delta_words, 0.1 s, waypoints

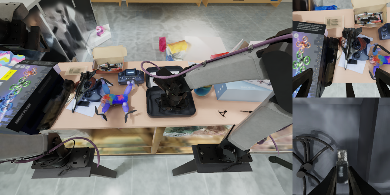R 123 541 314, 3 98 20, 100 -4 5, 16. L -365 246 354, -2 87 49, 100 2 1, 90. Camera 558, 1 83 56, 100 -1 0

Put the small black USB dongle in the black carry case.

R left 5 up 2 away 1 tipleft 2 close 7 L right 0
